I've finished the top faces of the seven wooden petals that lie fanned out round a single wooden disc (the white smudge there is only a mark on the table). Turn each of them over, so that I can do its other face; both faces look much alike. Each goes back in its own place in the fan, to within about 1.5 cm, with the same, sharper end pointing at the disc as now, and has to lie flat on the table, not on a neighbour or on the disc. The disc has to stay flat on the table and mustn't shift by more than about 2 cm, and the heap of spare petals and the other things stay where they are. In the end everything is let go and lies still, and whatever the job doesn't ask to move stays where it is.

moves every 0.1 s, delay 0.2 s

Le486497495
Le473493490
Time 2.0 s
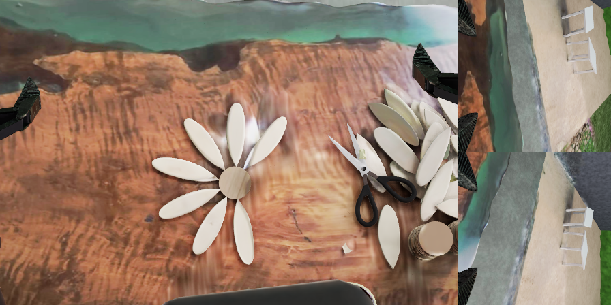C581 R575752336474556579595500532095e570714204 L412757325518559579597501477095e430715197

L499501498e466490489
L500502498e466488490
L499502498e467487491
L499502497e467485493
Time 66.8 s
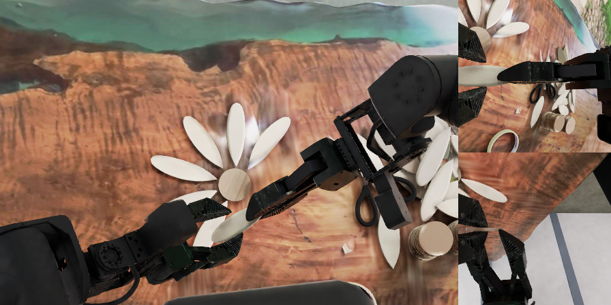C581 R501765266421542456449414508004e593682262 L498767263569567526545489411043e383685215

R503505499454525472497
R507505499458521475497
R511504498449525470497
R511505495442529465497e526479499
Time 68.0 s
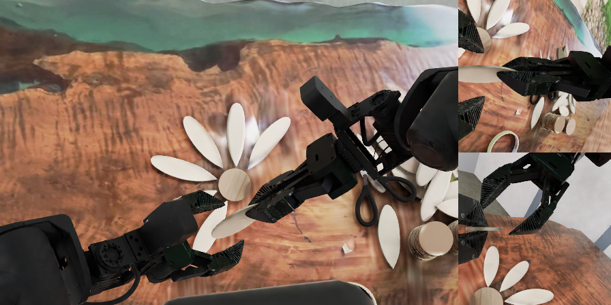C581 R502766266421543456512581558004e598673264 L498768264569567526545489411060e383686215

R499501505479512486497 L500501499
R500502503490506493497e495506500
R501502502e500505498
hold
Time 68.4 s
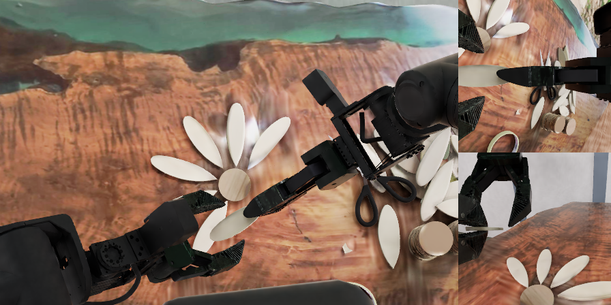C581 R501765266421542455542590511004e593673268 L498768264569567526545489411060e384686215

R501502501
R501502500
R501502500
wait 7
L500500501500500500462
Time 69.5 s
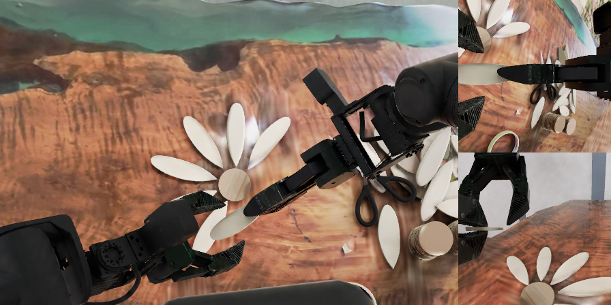C581 R501765266421543456543590510004e592674268 L498768264569567526545489411060e384686215

L500500501500500500462
L500500501500500500470
L500500501500500500488
R500499501500500500526 L500499500500500500493
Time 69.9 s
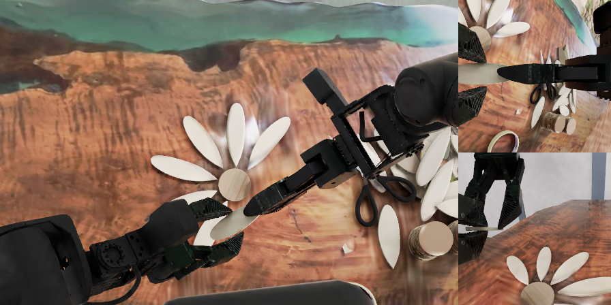C581 R501765266421543456543590510004e592674268 L498769264569567526545489411032e384686215

R500499501500500500526 L500499500500500500493
R512492508500500500521 L500499501500500500493
R524486516500500500509
R525488517 L500500500499494502490
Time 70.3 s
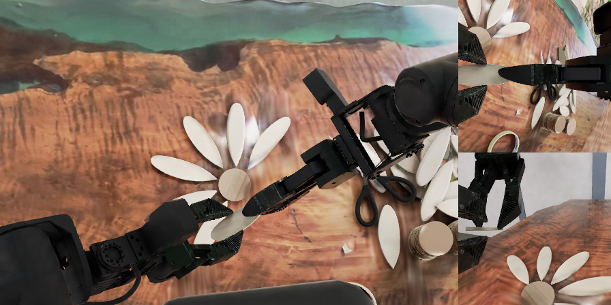C581 R502765266421542455543590510023e593674268 L498769264569567526545489411030e384686215

R519492513502500499500 L501502499497488504490
R516493509502498499500 L505504494494483504490
R516493509502497499500 L505506494493478505490
R515494509503497499500 L506509493493477505490
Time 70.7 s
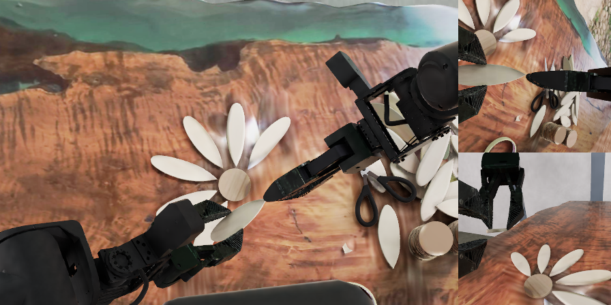C581 R510761271422543455543590511028e596669268 L498770264562571532556488418030e386689214

R514496508504497499500 L507510492493478504490
R512496506504496499500 L505515493492477505490
R510497505503496499500 L504518493492476506504
R509497504503496500500 L504520493492476506490
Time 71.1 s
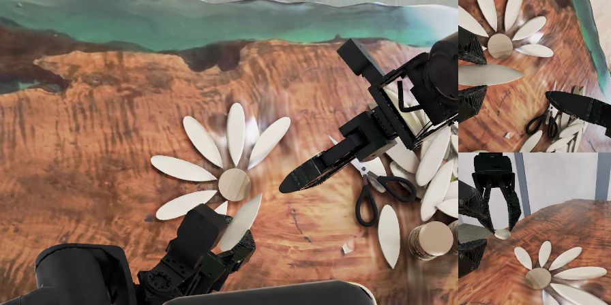C581 R516759274425546454543588518028e597666269 L499774263543579543581487443030e395698209

R509498504504496499500 L504521492492477505493
R509498505505495499500 L503523493492477505493
R510498505505495499500 L503525493491476505493
R510498505505495499500 L503529493491476505490
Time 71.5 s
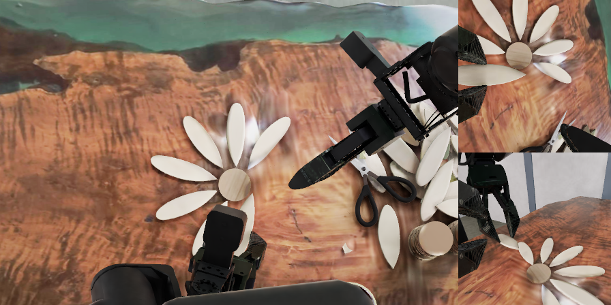C581 R519758276428550452543587525028e597664269 L500781261520587546596491475030e410709201

R511497505505494499500 L502531493492476506490
R508497504504495499500 L500525494494482505490
R506498503503497500500e504499498 L501518495496489503490
R504499501e504501497 L498510499498495502514
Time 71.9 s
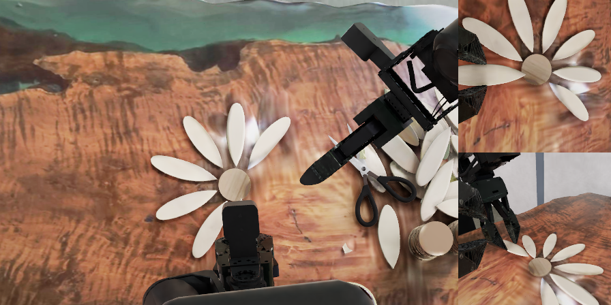C581 R523758278433554450542584534028e598662270 L501792259499592540600498509030e427714196

L498504499499498501511
L498501500500499501508
hold
hold
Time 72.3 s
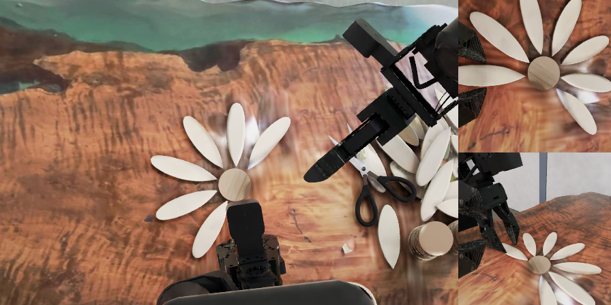C581 R524758278434556450542583537028e599661270 L502796258494593537599500516038e432715194

L498500499
L498500499
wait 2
L499494500
L499487500
R500501499 L498487519502503500500
R500502497 L496490539504505500500
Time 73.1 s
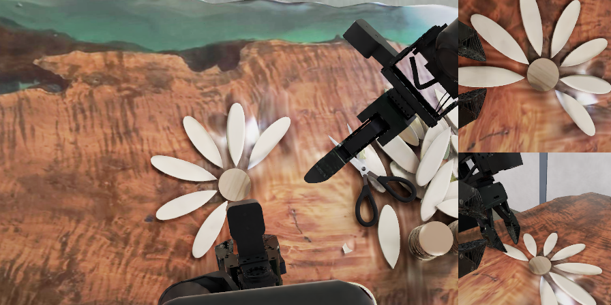C581 R524758278434555450542583537028e599661269 L501794258493593537599501516039e432715195

R501503496501500500500 L493491555506505500500
R501503496 L493492557506505501500
R501502496501499501500 L492495558506506501500
R500502497 L494497558506506500500
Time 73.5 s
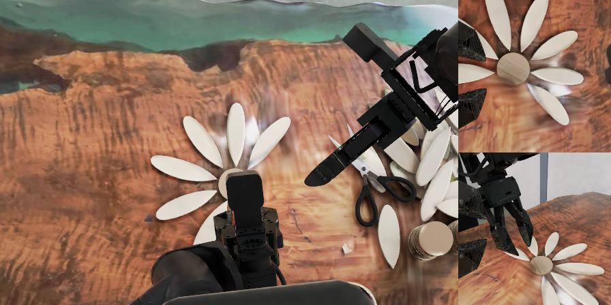C581 R525758277434556450542583537028e599662269 L501791272496591542600500510039e431716203

R501503496 L493500558506505501500
R501504496 L493502557506505501500
R502503496501500500500 L495502547505504501500
R501502497 L494502536504503501500
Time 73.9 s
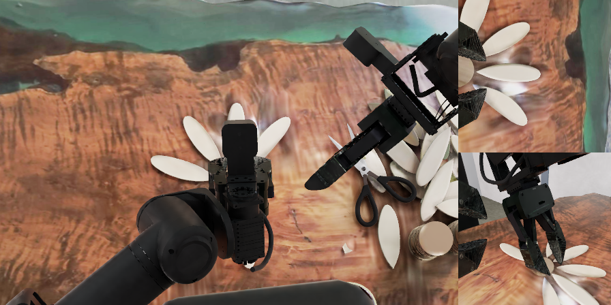C581 R525759276434555450540583538028e600662268 L500791294500587549600499501039e431715216

R501502498 L498501518e497495517
L499500506e496497510
hold
hold
